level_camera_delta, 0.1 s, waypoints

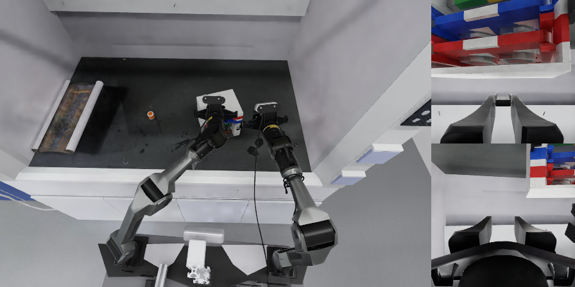R 174 706 558, -13 38 92, -99 1 -15, 31. L 9 729 608, 3 40 92, -100 0 3, 18. Camera 940, 1 86 51, 100 -1 0

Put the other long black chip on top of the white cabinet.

R500500500500499500501 L498518500498500500482
